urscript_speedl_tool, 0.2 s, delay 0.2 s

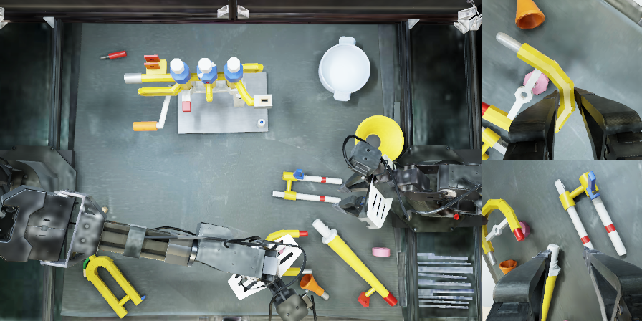R 226 746 -21, -59 79 -13, 44 46 77, 33. L 77 778 -166, 22 94 -25, -80 2 -61, 16. Camera 857, 2 100 8, 100 -2 0

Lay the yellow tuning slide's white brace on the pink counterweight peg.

speedl(in_tool([0.000, 0.000, 0.000, 0.00, 0.00, 0.00]), a=5) # right
rq_move(118) # right
speedl(in_tool([-0.004, -0.001, 0.021, 0.00, 0.00, 0.00]), a=5) # left
rq_move(255) # left
